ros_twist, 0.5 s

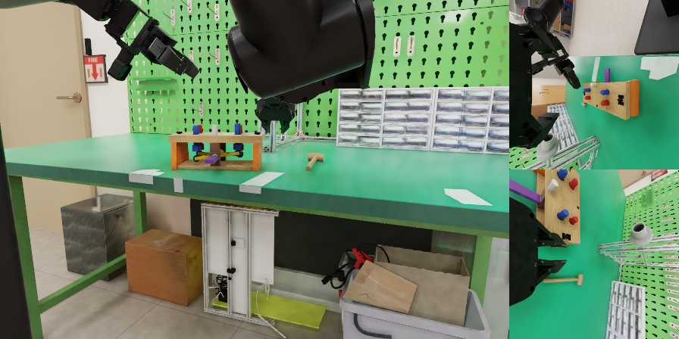R 529 -123 113, 78 30 -55, 34 -94 -3, 28. L 458 69 235, 25 -72 -64, 95 32 0, 108. Camera -280 -426 172, 90 40 -19, 41 -91 0

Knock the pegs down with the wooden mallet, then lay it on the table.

right_twist: {linear: {x: 0.064, y: -0.088, z: -0.052}, angular: {x: -0.09, y: 0.19, z: -0.26}}
right_gripper: {position: 0.030}
left_twist: {linear: {x: 0.000, y: 0.000, z: 0.000}, angular: {x: 0.00, y: 0.00, z: 0.00}}
left_gripper: {position: 0.108}
